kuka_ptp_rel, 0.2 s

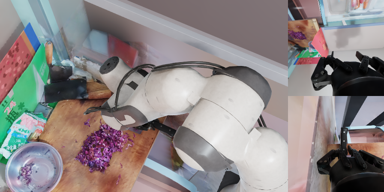R joints 10 20 -24 -134 1 127 -16, 372 -375 37, -45 0 -89, 2 100 -1, 31. L joints 3 -64 7 -161 4 127 6, 350 306 399, 50 2 -87, 2 100 3, 88. Camera 204 31 1250, 19 -37 -91, -89 -46 0

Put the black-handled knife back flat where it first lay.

R: PTP_REL {A1 0.41, A2 1.08, A3 0.32, A4 2.67, A5 -0.96, A6 -1.27, A7 -1.94}
R: GRIP(0.0)
